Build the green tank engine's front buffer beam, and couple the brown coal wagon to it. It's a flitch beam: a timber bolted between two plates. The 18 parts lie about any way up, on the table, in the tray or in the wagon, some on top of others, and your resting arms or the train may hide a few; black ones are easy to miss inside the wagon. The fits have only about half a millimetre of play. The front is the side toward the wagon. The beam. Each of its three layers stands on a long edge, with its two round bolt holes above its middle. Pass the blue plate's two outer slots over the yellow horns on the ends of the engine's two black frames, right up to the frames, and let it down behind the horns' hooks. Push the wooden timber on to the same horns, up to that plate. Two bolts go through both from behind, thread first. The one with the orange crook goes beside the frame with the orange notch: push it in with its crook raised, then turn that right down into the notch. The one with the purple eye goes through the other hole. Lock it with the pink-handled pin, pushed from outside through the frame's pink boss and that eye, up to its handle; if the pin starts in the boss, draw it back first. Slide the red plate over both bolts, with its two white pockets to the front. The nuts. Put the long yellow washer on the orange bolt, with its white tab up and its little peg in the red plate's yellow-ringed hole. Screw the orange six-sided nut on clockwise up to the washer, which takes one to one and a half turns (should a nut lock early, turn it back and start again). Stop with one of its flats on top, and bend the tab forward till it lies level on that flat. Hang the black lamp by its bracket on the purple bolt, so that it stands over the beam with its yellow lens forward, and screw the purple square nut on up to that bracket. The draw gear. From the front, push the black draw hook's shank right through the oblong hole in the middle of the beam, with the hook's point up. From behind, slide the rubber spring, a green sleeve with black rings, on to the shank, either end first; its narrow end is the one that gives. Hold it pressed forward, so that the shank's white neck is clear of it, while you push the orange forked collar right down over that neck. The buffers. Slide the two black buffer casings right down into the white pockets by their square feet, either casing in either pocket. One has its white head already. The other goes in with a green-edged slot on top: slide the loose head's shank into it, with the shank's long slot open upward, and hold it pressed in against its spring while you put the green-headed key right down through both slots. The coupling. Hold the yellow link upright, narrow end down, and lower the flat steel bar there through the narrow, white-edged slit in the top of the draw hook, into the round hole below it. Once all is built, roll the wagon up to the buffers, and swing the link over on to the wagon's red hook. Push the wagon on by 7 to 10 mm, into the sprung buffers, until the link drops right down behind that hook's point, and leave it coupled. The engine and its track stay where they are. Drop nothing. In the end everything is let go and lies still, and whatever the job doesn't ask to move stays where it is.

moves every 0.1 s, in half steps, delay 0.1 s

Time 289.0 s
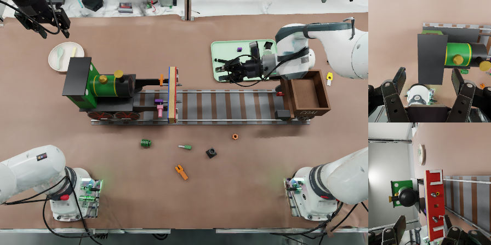C569 R535703386406535502535594497058e625595305 L391651389499600499600501503070e388591270

R660450503496504468500
R660456503496504468500
R660462501494504468500
R660470503496504468500
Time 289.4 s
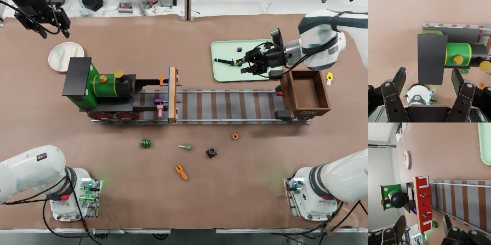C569 R557696390414550503550586495058e634591295 L391651389499600499600501503070e388591270

R660476505496506468500
R658482505496504468500
R656486507494504468500
R656490509494504468500
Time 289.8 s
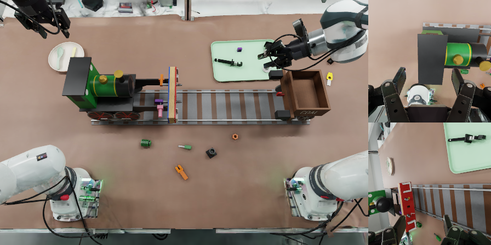C569 R580694394423564505564577492058e639590289 L391651389499600499600501503070e388591270

R654494513494504470500
R654500513494504470500
R654506513492504470500
R654514513492504470500
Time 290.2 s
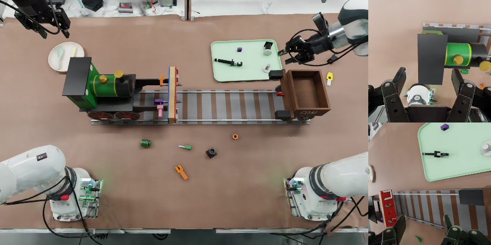C569 R603694398435575507574566489058e641590287 L391651389499600499600501503070e388591270

R654522515492504468500
R654536519490504468500
R652546521490504468500
R652556525490504468500
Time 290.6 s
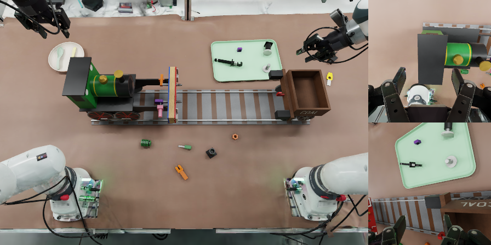C569 R624697402447584509583554486058e642590289 L391651389499600499600501503070e388591270

R652564527490504466500
R652570529492504466500
R650574527492504466500
R648580525492504466500
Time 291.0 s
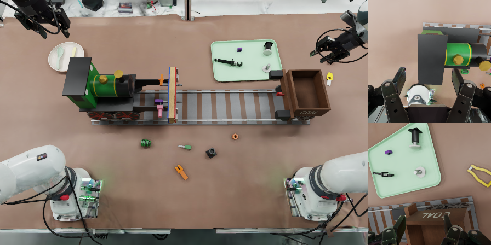C569 R644705406460591509589541482058e642592296 L391651389499600499600501503070e388591270

R646584523492504466500
R644590523494504466500
R640594521494502466500
R636600519494502466500
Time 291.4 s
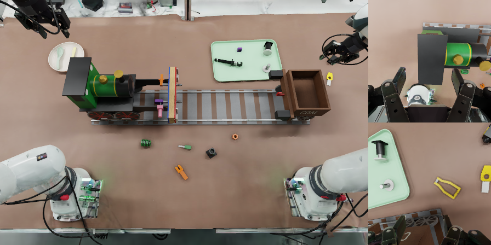C569 R661715410473596509593528478058e643594306 L391651389499600499600501503070e388591270

R634604517494500468500
R628610517494500468500
R624614515492500470500
R612614513492498472500e519562592
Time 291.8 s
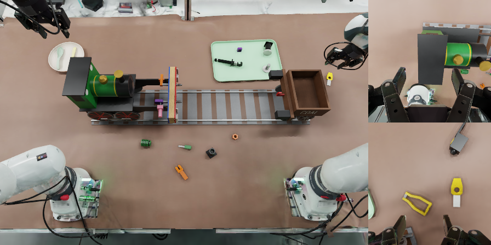C569 R680732414490599509596512473058e643601320 L391651389499600499600501503070e388591270

R602612513494498474500e521566588
R576600509494496482500
R552590504496498490500
R532556502496496494500
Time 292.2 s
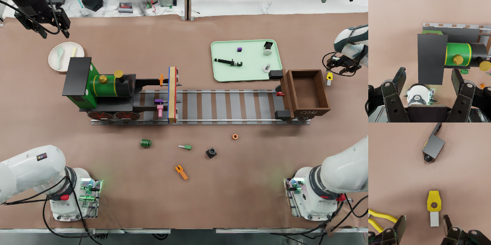C569 R691748416502600508596501472058e644609332 L391651389499600499600501503070e388591270

R520528502
R514506500
R512496498
R512494494
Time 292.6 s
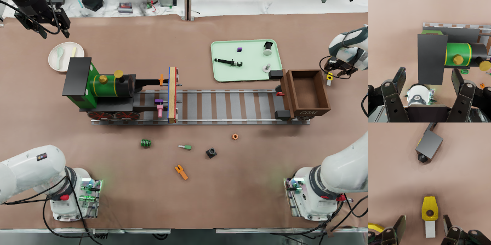C569 R693754417504600507596498472058e645613336 L391651389499600499600501503070e388591270

R512496490
R508498490
R506498490
R506498490
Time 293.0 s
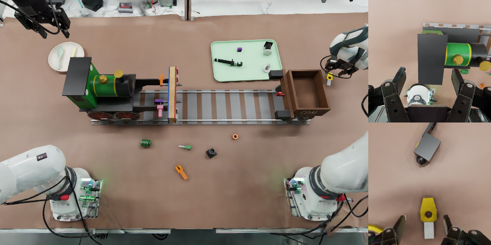C569 R694754418504600508596498472058e645613336 L391651389499600499600501503070e388591270

R506498490
R506498490
R506498490
R504498490
R500498492
R498496494
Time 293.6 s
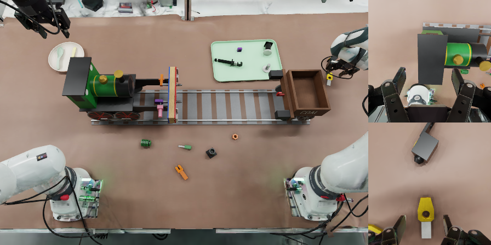C569 R695754417504600507596498473058e646613336 L391651389499600499600501503070e388591270

R496496496
R494496496
R494496496
R496496496
R496496496
R496496496
R496496496
R496496496
R496496496
R496496498
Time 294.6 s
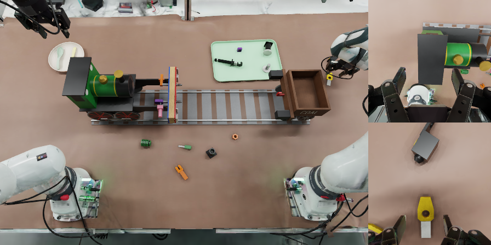C569 R695754417504600507596498474058e646613336 L391651389499600499600501503070e388591270

R498494498
R498496498
R498496498
hold
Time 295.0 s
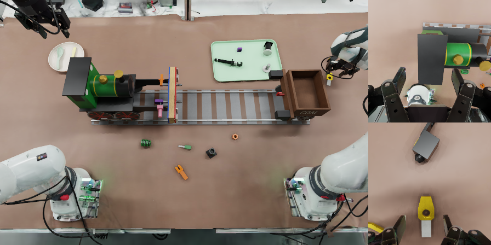C569 R695754417503600507596498474058e646613336 L391651389499600499600501503070e388591270

hold
R500508498498502500500
R500518498
R500524498496502502500
R502528500
R504534502
R506536506
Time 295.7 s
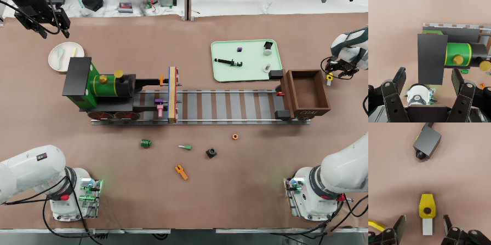C569 R694755416502600505597499474058e646613336 L391651389499600499600501503070e388591270

R508538508
R508538512
R508532512
R508526514
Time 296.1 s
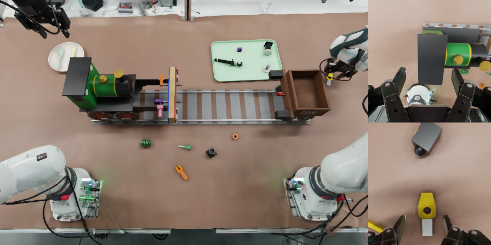C569 R694757415502600504596499474058e647614337 L391651389499600499600501503070e388591270

R508522514
R508518514
R508518514
R508518512
R508518512
R508518512
R508518512
R508518512
R508518512
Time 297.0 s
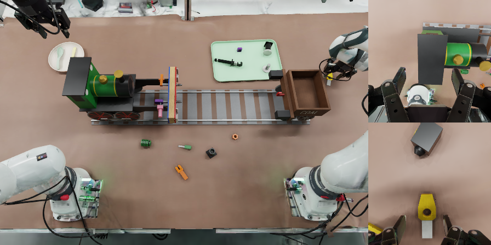C569 R694758416502600504597499474058e647615338 L391651389499600499600501503070e388591270

R506516510
R502510506
R500504504
hold
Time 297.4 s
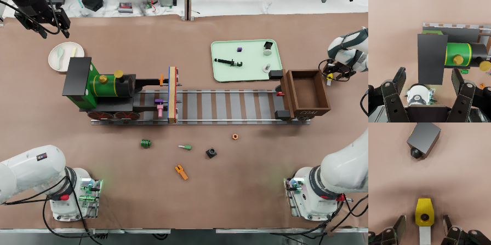C569 R695761416503600504596498473058e647617340 L391651389499600499600501503070e388591270

R498498504
R498498504
hold
hold
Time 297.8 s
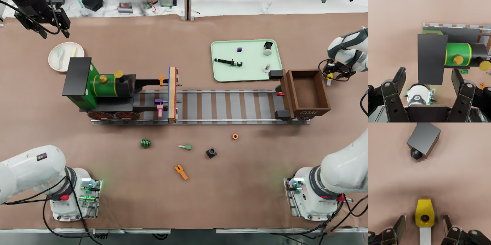C569 R695761417503600504596499473058e647617340 L391651389499600499600501503070e388591270

hold
hold
hold
hold
R500498498500502500460
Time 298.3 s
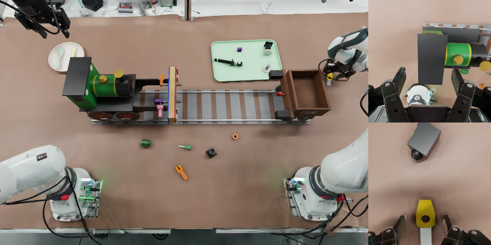C569 R695761417502600505596499473058e647617340 L391651389499600499600501503070e388591270

R500500498500502500460
R500500498500500500460
R500500498500500498460
R500500498500500498470
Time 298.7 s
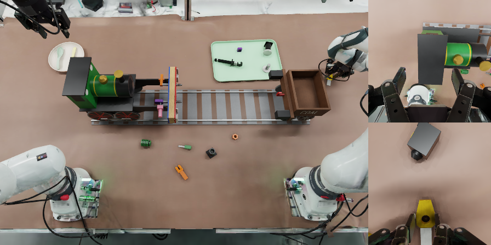C569 R695761417502600505596499473030e647617340 L391651389499600499600501503070e388591270

R500500498500500500471
R498500496500500500471
R498500496500500500471
R498500496
R498500496
R498500496
R500500496
R500480496
R500460496
R500440494
R498422494
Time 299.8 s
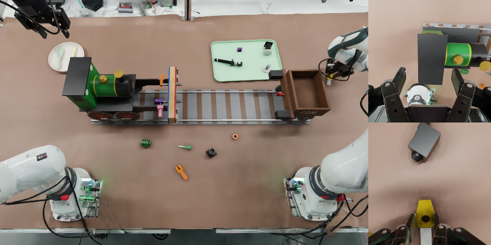C569 R695760418503600506596499473029e647616339 L391651389499600499600501503070e388591270

R496412488
R494408482
R492430478
R490454476494502498490
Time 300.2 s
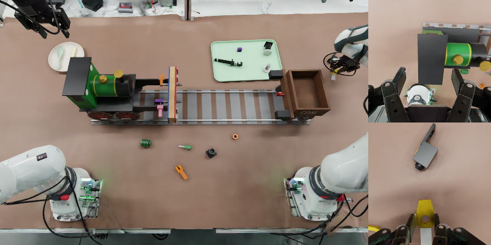C569 R696750420502600508596500473029e646613335 L391651389499600499600501503070e388591270

R490476472492502498490
R492488472492502498490
R494490474492504498490
R496488476494504496490
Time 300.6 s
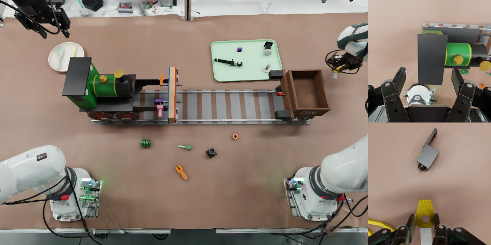C569 R695747420501600508596501474029e646611333 L391651389499600499600501503070e388591270

R496488478494504496490
R496488478494504496490
R496488478494504496490
R496486478494504496490
R496486478494504496490
R494486482494504498490
R494486484
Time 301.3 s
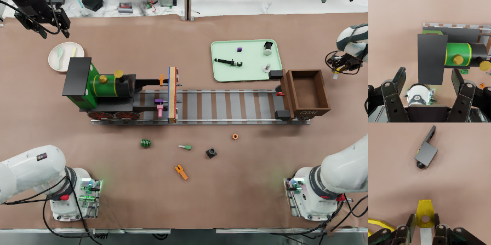C569 R696747419502600507596499474029e646611333 L391651389499600499600501503070e388591270

R494486484
R496486484
R494486486
R494486486
R494486486
R494486486
R494486486
R494488488
